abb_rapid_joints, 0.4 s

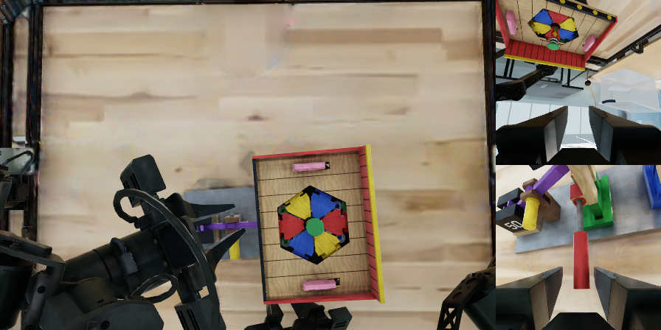R joints 38 142 116 -73 46 -43, -178 -31 60, 63 36 -69, 7 -91 -41, 33. L joints -16 92 102 -52 -31 -27, -33 33 364, 32 -76 -56, 91 41 -4, 24. Camera 3 -4 870, 5 3 -100, 0 -100 -3
T_ROB_R: MoveAbsJ [38.3,142.4,116.2,-72.8,46.1,-42.9], vmax, fine, tool0;
T_ROB_R: g_MoveTo 33.2;
T_ROB_L: MoveAbsJ [-16.4,92.1,102.2,-52.0,-31.4,-27.2], vmax, fine, tool0;
T_ROB_L: g_MoveTo 24.2;

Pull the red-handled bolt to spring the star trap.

T_ROB_R: MoveAbsJ [40.5,142.6,121.2,-79.5,45.5,-40.0], vmax, fine, tool0;
T_ROB_R: g_MoveTo 34.1;
T_ROB_L: g_MoveTo 50.3;
